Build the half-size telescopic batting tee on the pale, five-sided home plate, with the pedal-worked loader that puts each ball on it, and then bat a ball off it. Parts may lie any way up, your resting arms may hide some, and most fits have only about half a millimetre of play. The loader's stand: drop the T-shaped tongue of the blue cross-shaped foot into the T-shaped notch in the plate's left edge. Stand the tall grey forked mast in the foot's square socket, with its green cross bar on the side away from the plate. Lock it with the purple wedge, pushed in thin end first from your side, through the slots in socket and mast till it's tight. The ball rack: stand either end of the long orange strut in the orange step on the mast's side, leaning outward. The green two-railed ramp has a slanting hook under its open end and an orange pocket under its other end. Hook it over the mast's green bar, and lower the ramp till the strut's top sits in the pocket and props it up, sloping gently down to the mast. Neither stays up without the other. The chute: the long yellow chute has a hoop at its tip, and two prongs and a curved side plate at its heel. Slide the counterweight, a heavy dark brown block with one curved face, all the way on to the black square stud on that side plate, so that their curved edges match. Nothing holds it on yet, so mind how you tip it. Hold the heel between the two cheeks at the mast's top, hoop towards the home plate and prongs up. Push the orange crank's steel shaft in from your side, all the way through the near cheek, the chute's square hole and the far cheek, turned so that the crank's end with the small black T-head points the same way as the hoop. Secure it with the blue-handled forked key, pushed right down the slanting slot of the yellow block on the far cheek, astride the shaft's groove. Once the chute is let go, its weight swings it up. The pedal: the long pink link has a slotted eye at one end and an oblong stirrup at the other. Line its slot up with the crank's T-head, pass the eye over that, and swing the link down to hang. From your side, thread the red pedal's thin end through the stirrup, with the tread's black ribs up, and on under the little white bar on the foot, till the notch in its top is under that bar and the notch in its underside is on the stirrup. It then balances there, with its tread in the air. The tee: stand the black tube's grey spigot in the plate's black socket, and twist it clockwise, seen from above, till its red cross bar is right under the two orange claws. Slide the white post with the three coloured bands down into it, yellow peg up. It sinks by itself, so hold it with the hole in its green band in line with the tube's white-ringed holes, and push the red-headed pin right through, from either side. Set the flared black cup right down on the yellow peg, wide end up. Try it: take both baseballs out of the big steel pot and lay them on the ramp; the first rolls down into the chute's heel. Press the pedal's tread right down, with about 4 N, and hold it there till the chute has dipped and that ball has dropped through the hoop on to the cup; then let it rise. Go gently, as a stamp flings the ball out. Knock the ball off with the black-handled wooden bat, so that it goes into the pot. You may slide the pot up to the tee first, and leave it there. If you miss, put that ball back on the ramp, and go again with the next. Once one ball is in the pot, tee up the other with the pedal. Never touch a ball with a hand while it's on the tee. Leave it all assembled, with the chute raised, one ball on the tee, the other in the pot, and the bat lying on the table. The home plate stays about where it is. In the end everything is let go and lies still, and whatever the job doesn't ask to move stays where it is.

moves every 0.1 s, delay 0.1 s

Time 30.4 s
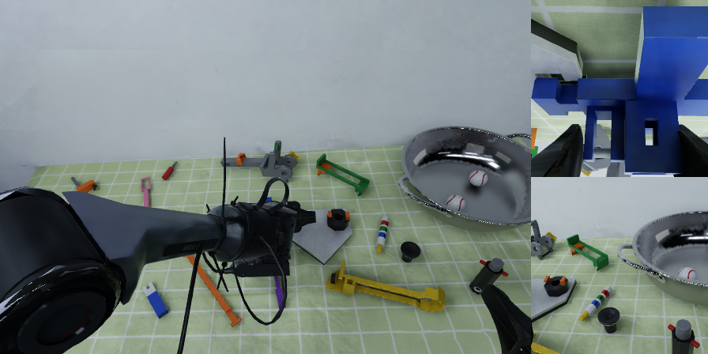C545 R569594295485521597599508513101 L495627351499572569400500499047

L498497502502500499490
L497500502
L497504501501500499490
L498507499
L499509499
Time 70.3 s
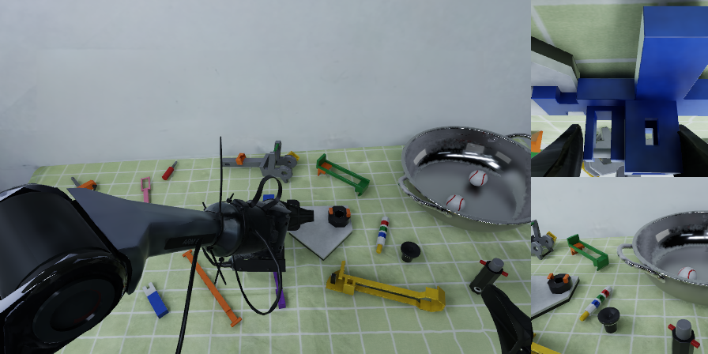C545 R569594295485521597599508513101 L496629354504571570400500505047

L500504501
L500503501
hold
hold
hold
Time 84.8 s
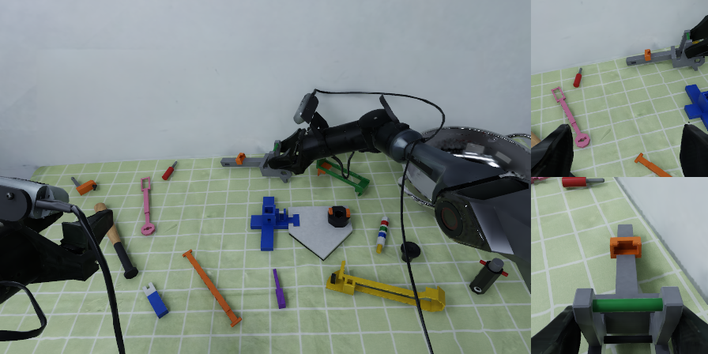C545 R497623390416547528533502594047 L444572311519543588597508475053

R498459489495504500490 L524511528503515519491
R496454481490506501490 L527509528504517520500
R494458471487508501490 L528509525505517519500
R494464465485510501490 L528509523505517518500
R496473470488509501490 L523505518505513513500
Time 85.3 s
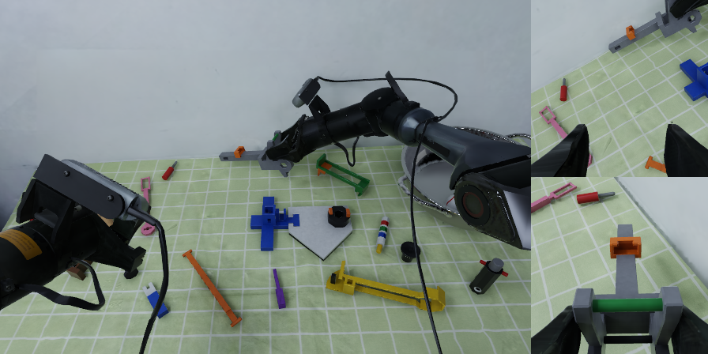C545 R497613384419552528538511592047 L452579319524549584586528458040

R499477469489509501490 L522505515505513512500
R502478465489509500490 L524508514505513512500
R503478464489509500490 L525507514505513512500
R506480463490509500490 L526508513505513511500
R506482460490509500490 L527509512505513511500
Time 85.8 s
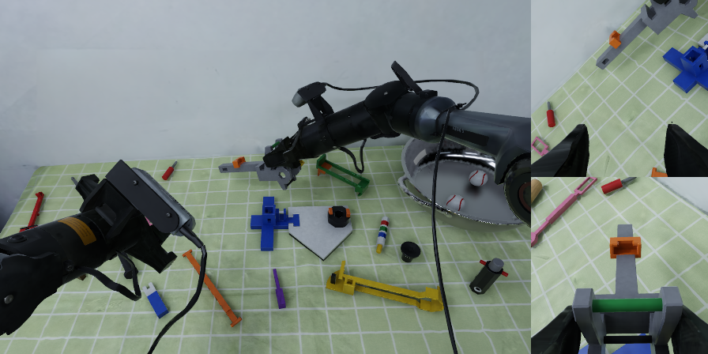C545 R497606370424559527550527582047 L460586325530553579570544444040

R507484458490509500490 L528510511506514511500
R504487472493506500490 L520504508505510507500
R506489472494506500490 L521504507505510507500
R509491468494507500490 L524507506505512508500
R511492461492508500490 L528511507505514510500
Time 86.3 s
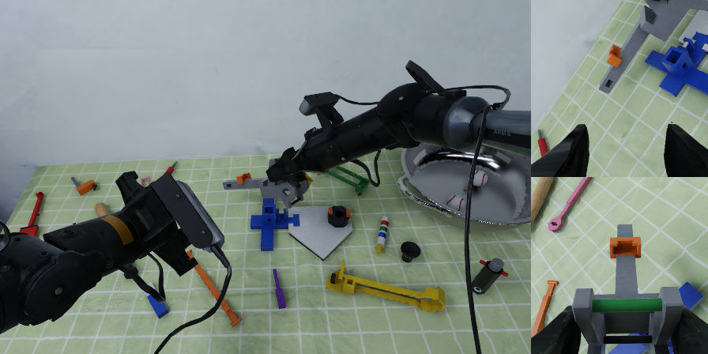C545 R500602354428564526560537571047 L469592328535555576554555436040

R507492472495506500490 L522506505505511507500
R508494472495506500490 L522507504505511507500
R511496468495507500490 L526509503505512507500
R513497463493507500490 L529512503505514508500
R509496473495505500490 L523507503505511506500
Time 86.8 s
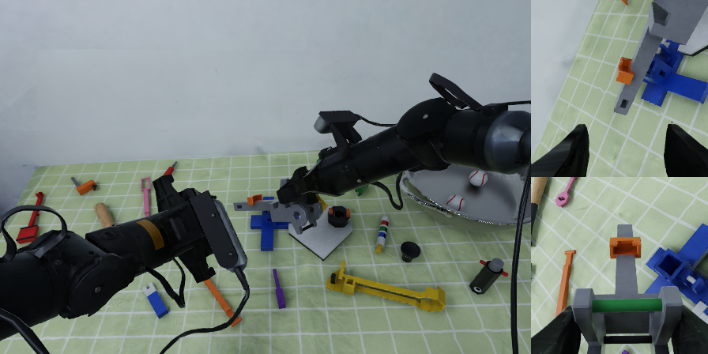C545 R504602341431568526566542562047 L476598329539557572538561431040

R506496481497504500490 L522507502505510505500
R505496486499504500490 L523508501505511505500
R505497487499503501490 L523509500505511505500
R504497488 L521507500504509504500
R503496491499502501490 L519504500504508504500
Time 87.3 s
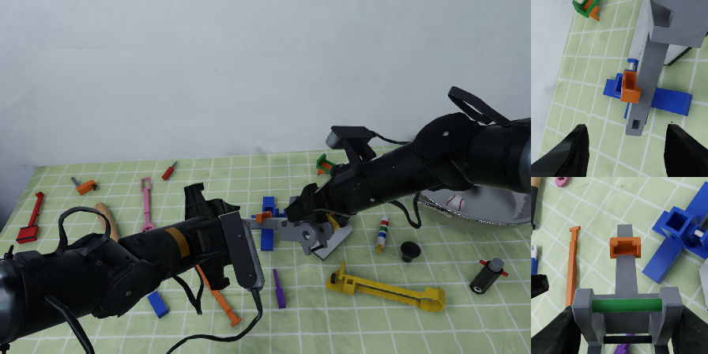C545 R507602332434570526570545555047 L483604329544559568522566429040

R501495495 L516502500504507503500
R500494498 L514502501503506501500
R500495499 L513501501503505501500
R500495499 L514501500502505501500
R500495499 L514501500503505501500
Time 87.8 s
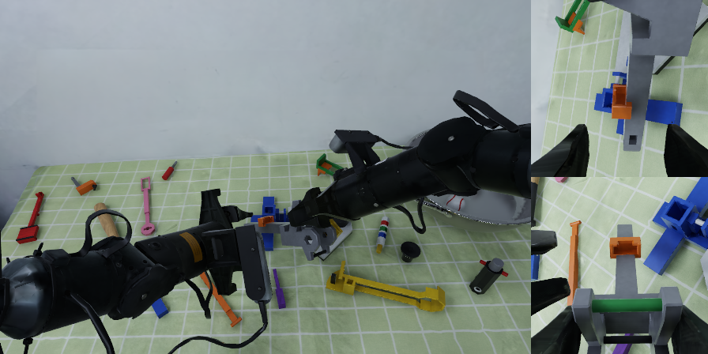C545 R508602330434571526571546554047 L487608328546560565511569429040

R500495499 L512500500502504500500
R499496499 L509498501502503499500
R499497500 L508497501
R499498500 L507496501
L506496501
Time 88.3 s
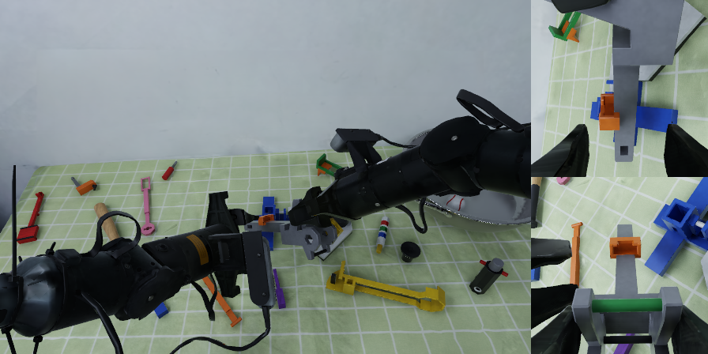C545 R508601330434570526571546554047 L489609328547560565508570429040

L506496501
L506497501
L506497501
L504498500
L502499500
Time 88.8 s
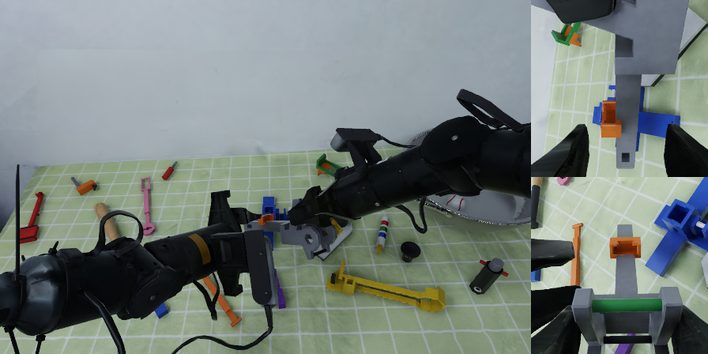C545 R508601330434570526571546554047 L490608328549559565508571430040

hold
hold
hold
L504503503500500500487
L508506506501500500487
L511509510501501499494
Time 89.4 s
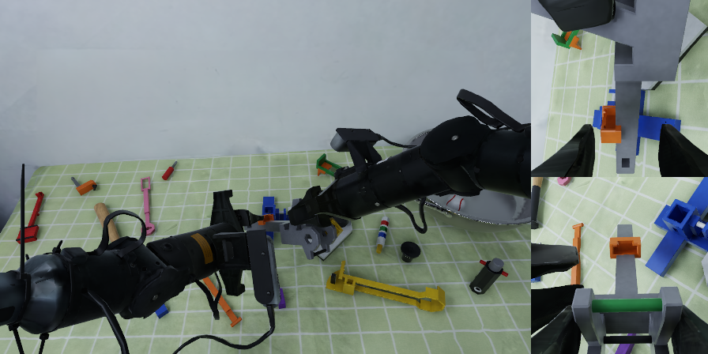C545 R508601330434570526571546554047 L491609328549559564508571430031

L510509511
L509508511
L506506508
L505505506
L504505506
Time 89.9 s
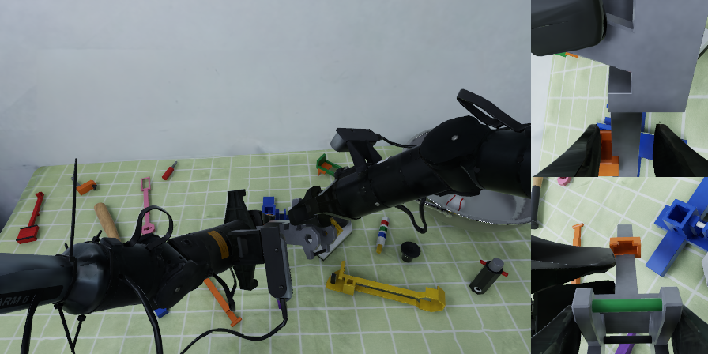C545 R508601330434570526571546554047 L495613332550558564508571430028

L504504506
L504504506
L503503505
L502503505
L502503505
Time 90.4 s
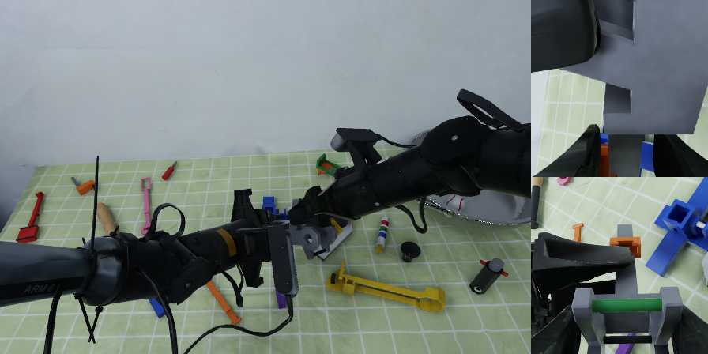C545 R508601330434570526571546554047 L497614334550558564508571430028

L501502503
L500500502
hold
hold
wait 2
L499500500501499500472
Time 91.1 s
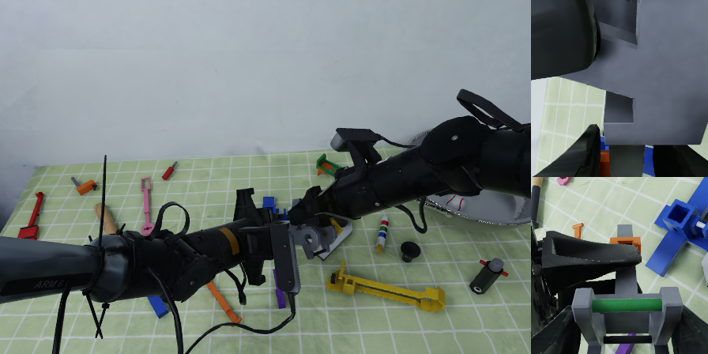C545 R508601330434570526571546554047 L498615335550558564508571430028

L499500500501499500471
L499501500500500500484
L499501499500500500484
L499501499500500500484
hold
